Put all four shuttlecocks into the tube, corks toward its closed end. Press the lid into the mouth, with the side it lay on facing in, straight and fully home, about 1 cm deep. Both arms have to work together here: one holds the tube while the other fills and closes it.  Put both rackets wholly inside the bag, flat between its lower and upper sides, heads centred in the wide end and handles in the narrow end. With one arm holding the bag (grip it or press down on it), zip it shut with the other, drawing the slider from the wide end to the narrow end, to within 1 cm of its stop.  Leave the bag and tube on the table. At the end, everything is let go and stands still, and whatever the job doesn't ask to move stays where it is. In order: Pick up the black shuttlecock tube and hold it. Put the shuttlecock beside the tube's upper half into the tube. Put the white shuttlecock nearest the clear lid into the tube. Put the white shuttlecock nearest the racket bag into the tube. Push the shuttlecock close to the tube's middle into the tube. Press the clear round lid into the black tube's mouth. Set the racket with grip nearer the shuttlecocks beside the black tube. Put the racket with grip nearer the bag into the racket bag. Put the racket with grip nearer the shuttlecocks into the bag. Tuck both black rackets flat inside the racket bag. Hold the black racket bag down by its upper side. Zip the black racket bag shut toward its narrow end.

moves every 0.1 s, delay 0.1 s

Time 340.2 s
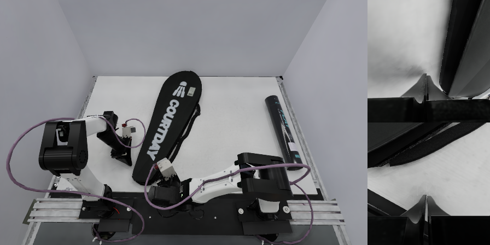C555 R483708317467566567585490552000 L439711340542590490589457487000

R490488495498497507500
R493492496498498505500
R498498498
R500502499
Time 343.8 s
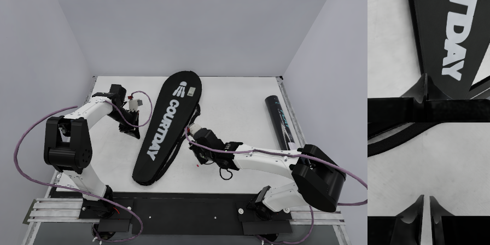C555 R512698351456573552573496568006 L449695370540590514590464476000

R486486537503486506506 L513494547515498503500
R486487537503485505506 L513494549516498503500
R488488546502485505500 L516493555518498504500
R490488539503488505500 L514492547515498503500
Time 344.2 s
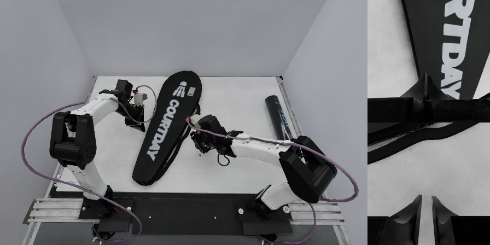C555 R513698362452573548569497573011 L454695380539589523591468472000

R491489536503487505500 L513492548516498503500
R491490536502486504500 L513491550517497503500
R493490545502485504500 L517491556519497503500
R495492537502489503500 L515491547516498502500
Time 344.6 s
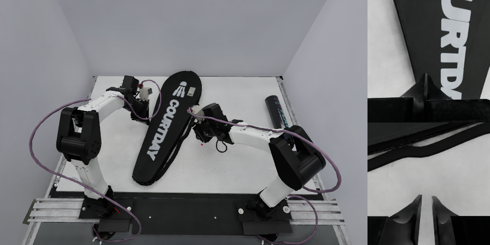C555 R513697372447572545564498577011 L457696388537588530591472470000

R496494533501488502505 L515489549517498502500
R496495532500486502505 L515488551518497502500
R497495542500486502500 L518487558520497503500
R499495534500489502500 L515488548517498502500
